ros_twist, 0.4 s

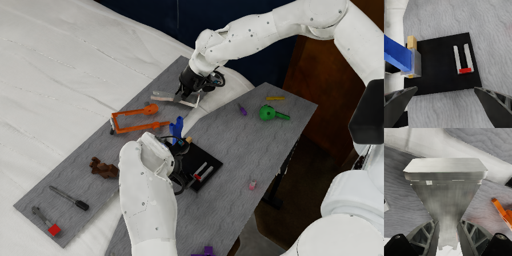R 610 -176 221, 41 25 -87, -38 92 9, 24. L 425 56 220, -1 -50 -87, -97 22 -11, 81. Camera 108 450 1038, 36 -52 -78, -82 -57 0

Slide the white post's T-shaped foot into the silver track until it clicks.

right_twist: {linear: {x: -0.237, y: 0.001, z: 0.029}, angular: {x: 0.42, y: 0.08, z: 0.59}}
right_gripper: {position: 0.000}
left_twist: {linear: {x: -0.073, y: -0.088, z: 0.094}, angular: {x: -0.52, y: -0.68, z: -0.69}}
left_gripper: {position: 0.040}
